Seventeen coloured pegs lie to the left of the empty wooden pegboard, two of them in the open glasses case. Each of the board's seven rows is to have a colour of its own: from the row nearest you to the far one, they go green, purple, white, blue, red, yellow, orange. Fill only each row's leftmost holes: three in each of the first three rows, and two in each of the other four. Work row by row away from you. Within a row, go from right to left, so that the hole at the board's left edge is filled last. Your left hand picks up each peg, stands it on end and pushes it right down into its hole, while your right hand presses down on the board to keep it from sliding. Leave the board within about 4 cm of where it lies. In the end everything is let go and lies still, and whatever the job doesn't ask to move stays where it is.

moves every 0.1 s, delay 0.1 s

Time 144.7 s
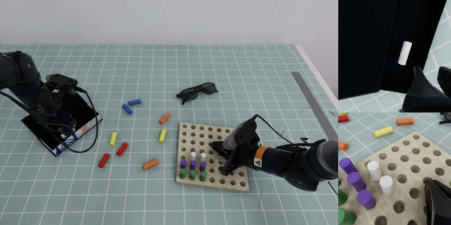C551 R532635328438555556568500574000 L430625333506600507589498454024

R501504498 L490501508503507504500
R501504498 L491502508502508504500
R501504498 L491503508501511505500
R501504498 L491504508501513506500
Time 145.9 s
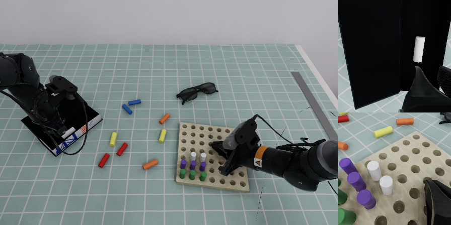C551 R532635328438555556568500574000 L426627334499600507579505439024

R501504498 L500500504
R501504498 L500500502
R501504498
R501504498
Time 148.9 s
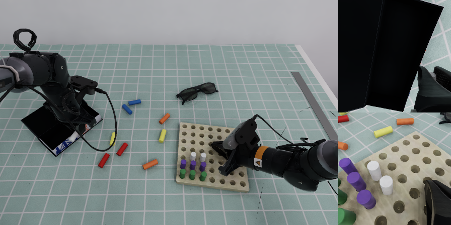C551 R532635328438555556568500574000 L441630335500600502594501466012

R502504498 L517507495502483499490
R501504498 L512507499501487500490
R501504498 L507508501501491500490
R501504498 L504508502500493500490
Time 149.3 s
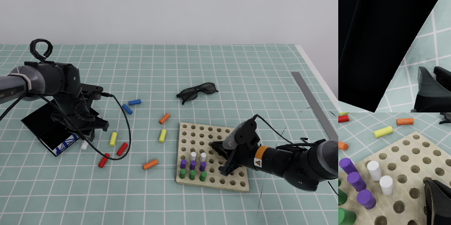C551 R532635328438555556568500574000 L446633333500600502598501482012

R501504498 L503509501500495500490
R501504498 L502508501500496500490
R501504498 L502508502500497500490
R501504498 L501508503499499500490
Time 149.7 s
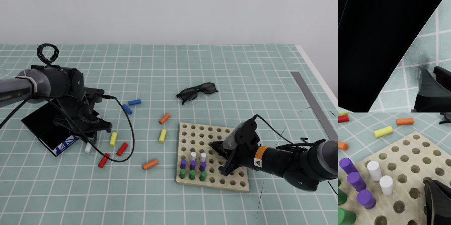C551 R532635328438555556568500574000 L447636332499600500599501487012

R501504498 L500508503
R501504498 L500504504
R501504498 L500500505
R501504498 L501498505
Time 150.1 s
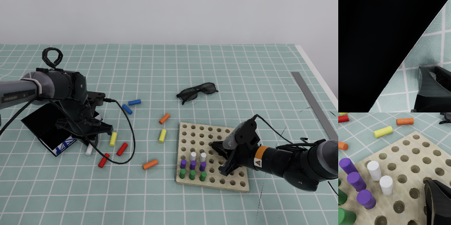C551 R532635328438555556568500574000 L447639332499600498599501488012

R501504498 L501498505
R501504498 L501498505
R501504498 L501498505
R501504498 L501498505
R501504498 L500498504
R501504498 L500499503
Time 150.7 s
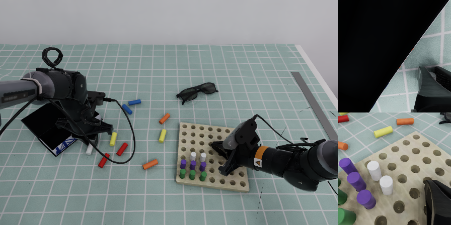C551 R532635328438555556568500574000 L447638332499600499599501488012

R501504498
R501504498
R501504498
R501504498
R501504498
R501504498 L500500500500500500515
R501504498 L500500500500500500515
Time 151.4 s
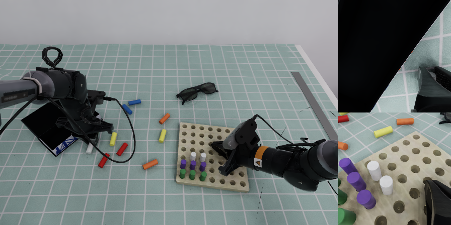C551 R532635328438555556568500574000 L447638333499600499599501487013

R501504498 L500500500500500500511
R501504498
R501504498
R501504498
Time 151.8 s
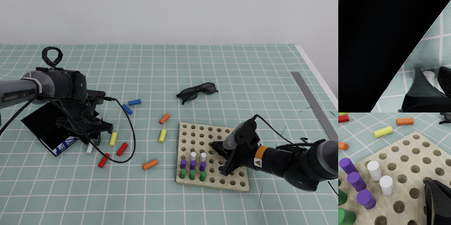C551 R532635328438555556568500574000 L447638333499600499599501487025

R501504498 L500489500
R501504498 L500477500
R501504498 L499475497506500499500
R501504498 L499477493513499498500
R501504498 L498485489519499497500
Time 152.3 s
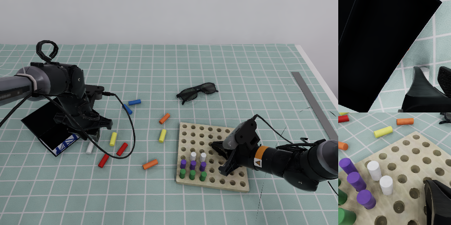C551 R532635328438555556568500574000 L447632333500600505599500487025

R501504498 L498490489522499496500
R501504498 L498493488523499496505
R501504498 L498493488524499496505
R501504498 L498494488524499496500
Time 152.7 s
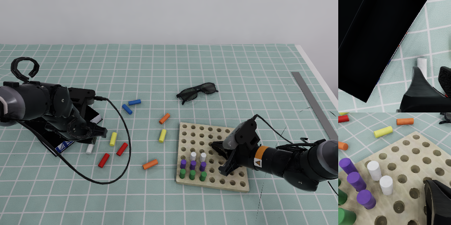C551 R532635328438555556568500574000 L446630328503596529599500488029

R501504498 L498494488524499496500
R501504498 L499495487524499496500
R501504498 L499495486524499496500
R501504498 L500496486523500496500
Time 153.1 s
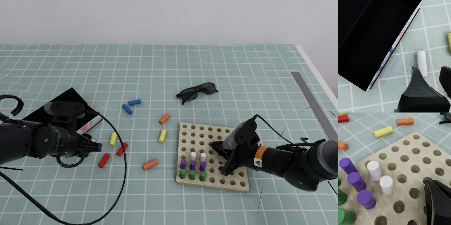C551 R532635328438555556568500574000 L445629323506585552599500488029

R501504498 L500496488520500496500
R501504498 L499496490517500497500
R501504498 L500496494512499498500
R501504498 L500498495510499498500
